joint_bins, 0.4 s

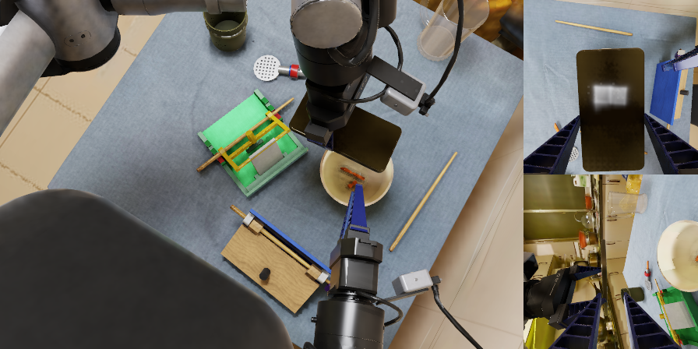R joints 35 -28 21 -135 -18 4 -9, 314 -132 226, 92 32 -21, -19 -9 -98, 30. L joints -85 29 -61 -71 92 79 116, 394 -60 229, -11 -36 -92, -99 -6 15, 83. Camera 167 -56 904, 14 9 -99, 52 -85 0

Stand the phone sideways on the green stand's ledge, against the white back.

117 129 132 133 126 126 129 74 122 115 129 153 131 131 149 104
